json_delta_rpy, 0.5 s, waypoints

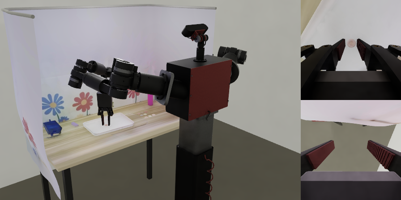R 447 -439 140, 1 1 -100, 100 -1 1, 86. L 547 207 17, 0 0 -100, -74 -67 0, 33. Camera -1043 1142 848, 72 -60 -34, -64 -77 0

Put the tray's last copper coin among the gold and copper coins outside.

{"right": {"position": {"x": -0.2, "y": -0.2, "z": -0.3}, "rotation": {"roll": 0.0, "pitch": 0.1, "yaw": 0.0}}, "left": {"position": {"x": 0.9, "y": -0.1, "z": -0.6}, "rotation": {"roll": -0.1, "pitch": -0.2, "yaw": 0.0}, "grip": 0.28}}
